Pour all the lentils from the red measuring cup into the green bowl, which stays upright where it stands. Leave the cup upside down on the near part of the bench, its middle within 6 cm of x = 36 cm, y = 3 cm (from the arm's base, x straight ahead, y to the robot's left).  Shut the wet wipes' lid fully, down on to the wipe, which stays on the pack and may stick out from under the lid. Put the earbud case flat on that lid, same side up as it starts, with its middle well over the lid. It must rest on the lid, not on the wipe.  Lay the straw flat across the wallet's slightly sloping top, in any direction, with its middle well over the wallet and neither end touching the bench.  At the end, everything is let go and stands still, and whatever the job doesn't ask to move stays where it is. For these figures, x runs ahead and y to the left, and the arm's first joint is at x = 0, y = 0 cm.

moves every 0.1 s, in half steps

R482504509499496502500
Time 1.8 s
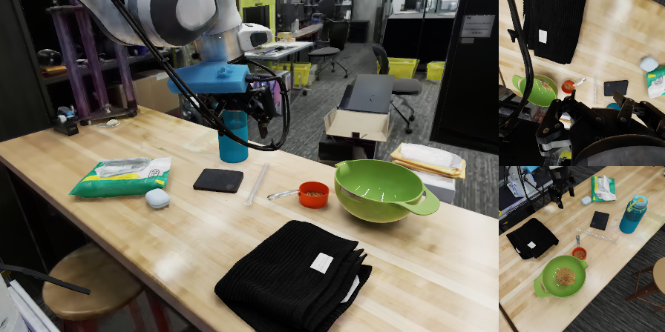C528 R497571410518597516409510541089e414463316

R466510518497494501500
R429518537495486502487
R401526552494482503487
R375534564491478504479
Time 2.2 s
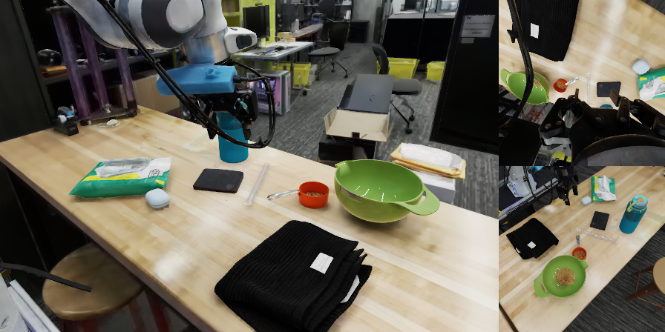C528 R488573416516598515406510533076e413463318

R360538570490476506489
R355540571489474508480
R354540573489474508489
R355540571488476510480
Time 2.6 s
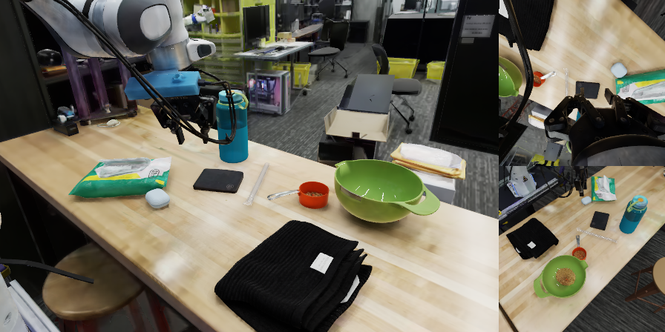C528 R466579427512598513402510517054e413463322

R358538575486476509489
R358536579486476509480
R358536582486476509489
R359538585486476509480
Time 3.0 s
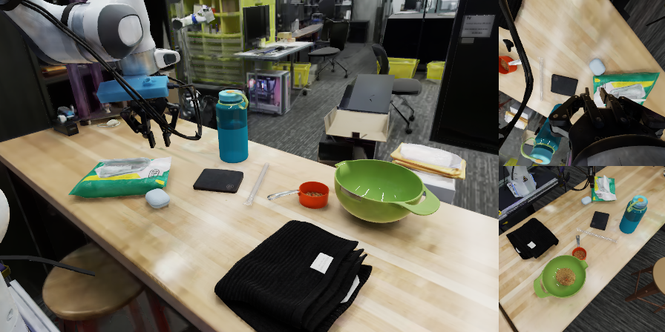C528 R446584436508599510400508504033e414464328

R359540585486476509489
R358540587486476509480
R358540587486476509489
R373536580487478507483
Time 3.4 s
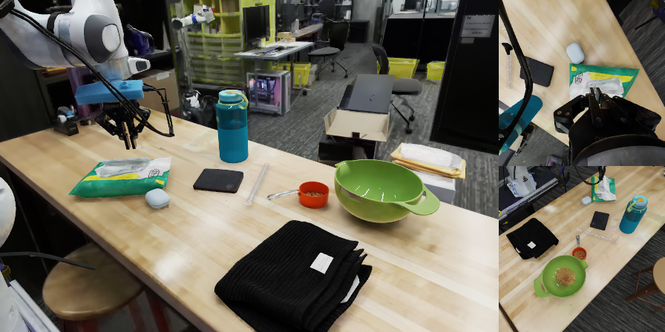C528 R421591449503600505401504487011e415467342

R387534574487480507492
R418526559489486503491
R442520547490490502500
R471510530494496499500
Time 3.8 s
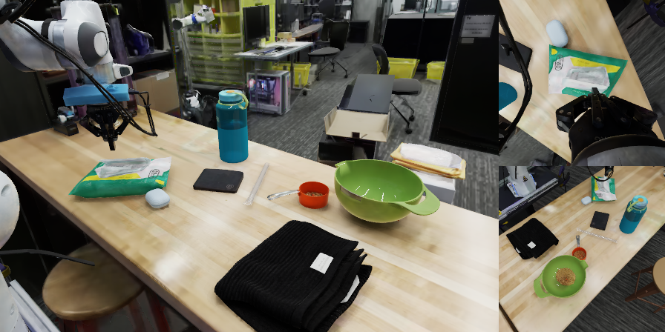C528 R407595457499600502403500478001e415471352

R491502518
R500498509
R503496504
R504496502
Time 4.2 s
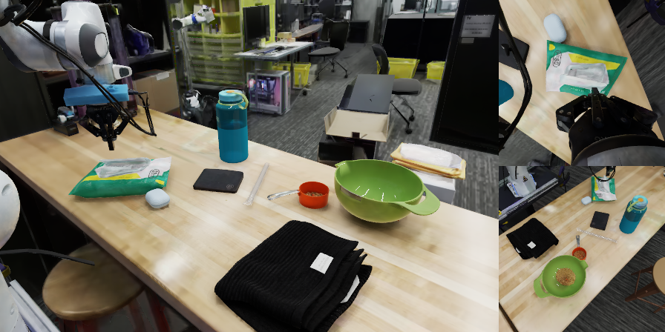C528 R407596459499600501403499477001e416472354

R503496499
hold
hold
hold
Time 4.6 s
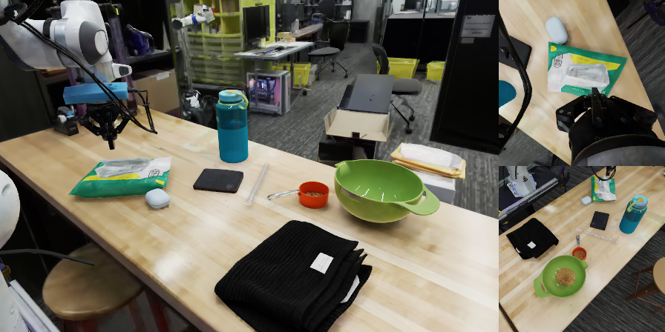C528 R407595459500600500403500478001e416472354

hold
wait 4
R501516498
R501534494
R500548491
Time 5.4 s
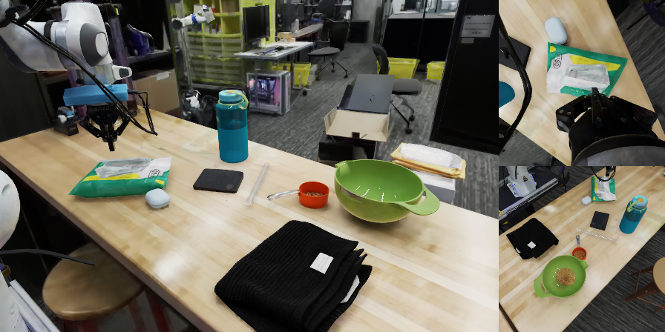C528 R407597458501600499403500478001e416472355

R500556491
R502554492
R501546494
R503540495
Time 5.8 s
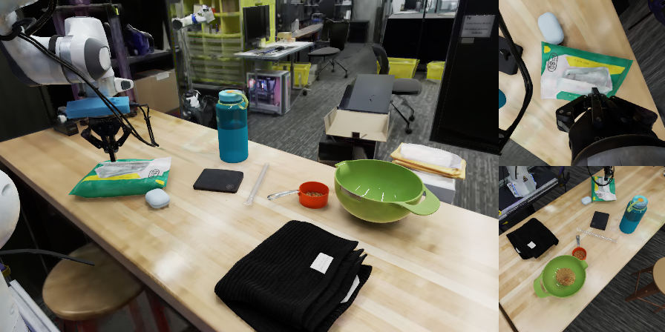C528 R406604457500600498403500478001e417474358

R505534496
R505524496
R506516497
R506508497
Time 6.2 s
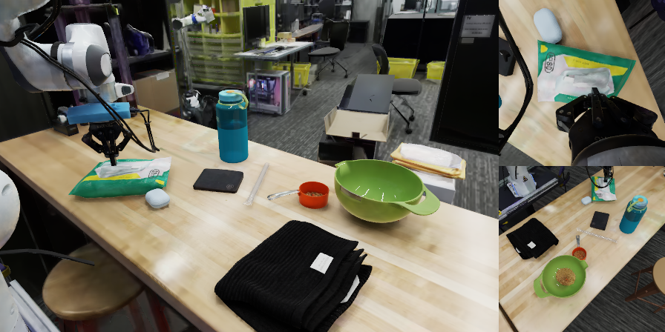C528 R406607457500600498403500478001e417475360

R506508497
R506508497
R507508495
R506508492
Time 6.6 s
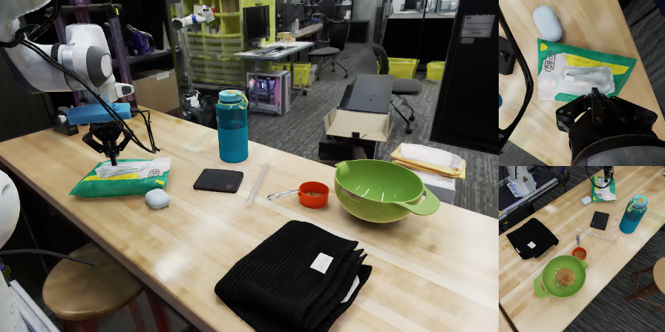C528 R406607458500600500403500478001e417475360

R506508489
R506508489
R506508489
R506508489
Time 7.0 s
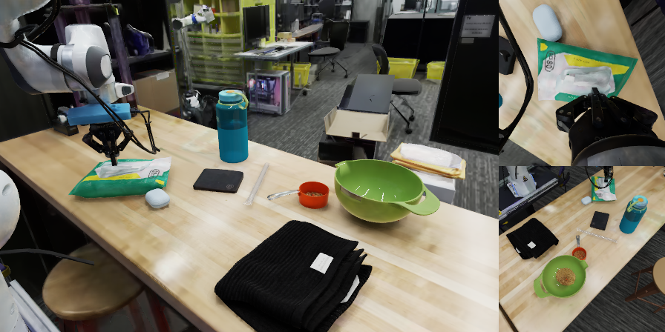C528 R406607458500600500403500478001e417475360

R506508489
R506508489
R506488489
R506468489
R518438478498496499514
R533410467498490499507
R568416434497476501525
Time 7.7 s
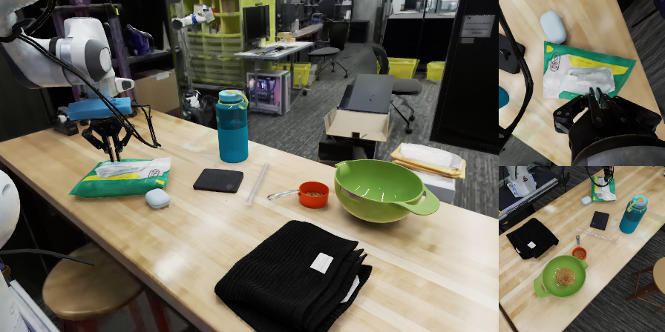C528 R409602457502600500403502476012e417473356

R596434406497466501516
R620460382498458504538
R626476369498454504528
R624484370500452504539
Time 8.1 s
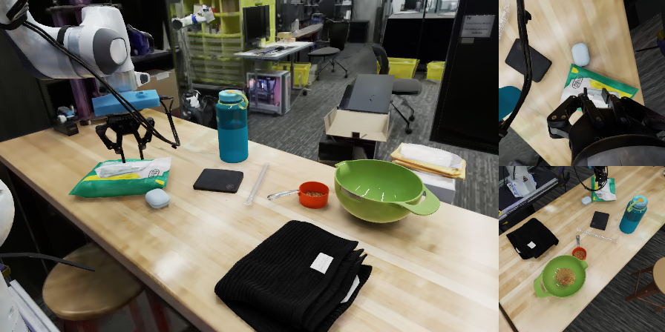C528 R427598443502600498409501458046e417468345

R617488378503452504529
R587514406503460504526
R558538431504470505516
R525548461504480505506
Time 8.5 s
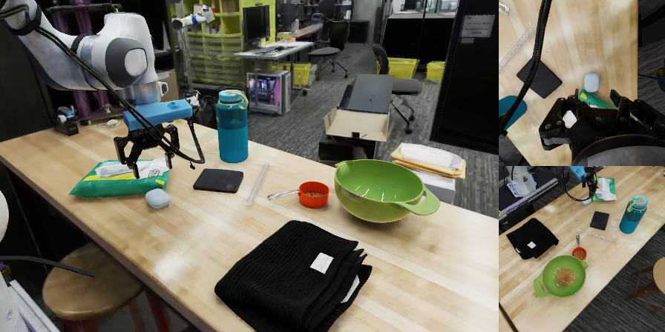C528 R442602428502600498418501443077e417466338

R507548483504488505500
R498528499503492504500
R499512506503494504500
R502500510503494504500
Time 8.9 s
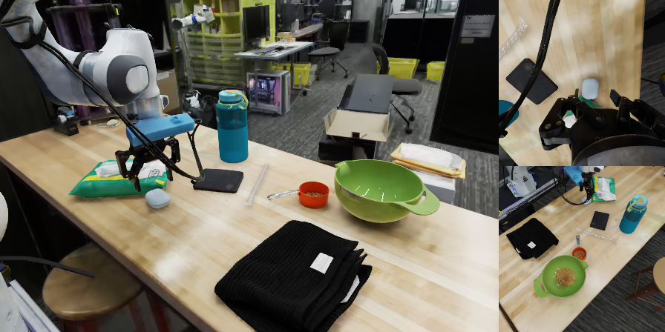C528 R442608426502600498419500442077e419466340

R503494511504494502500
R503492511504494502500
R502492510504494502500
R503494508
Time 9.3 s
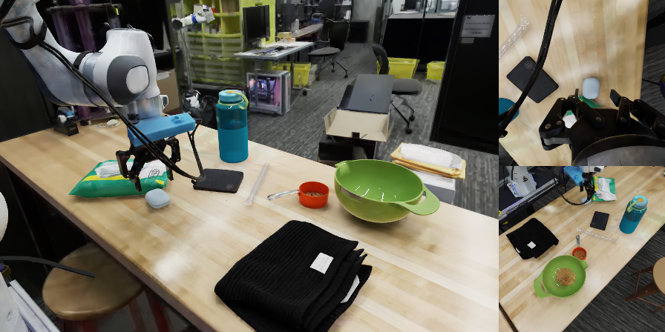C528 R442607427502600499420501440077e419466340

R502494505
R500494504
R498494504
R496496503
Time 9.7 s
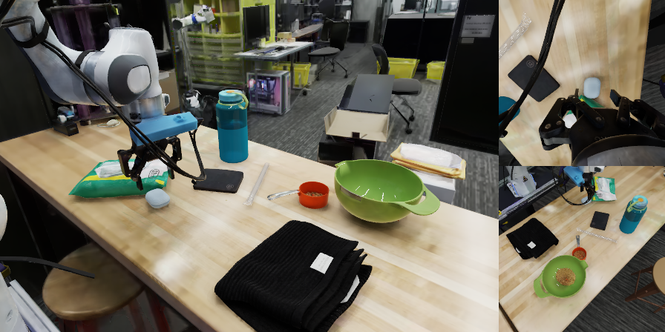C528 R443607427501600500421501439077e419466340

R497498501
hold
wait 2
R501518498
R501538498
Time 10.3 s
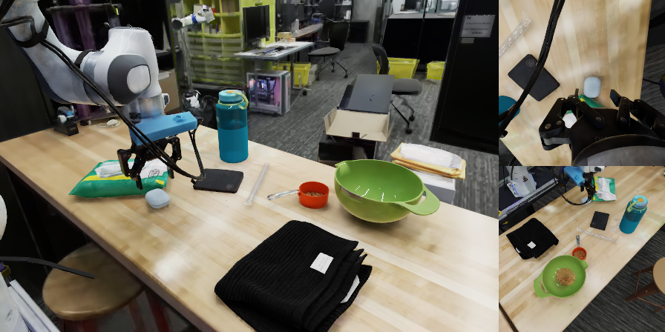C528 R442607428501600500421501439077e419467340

R501548498
R501556498
R503556499
R503552499
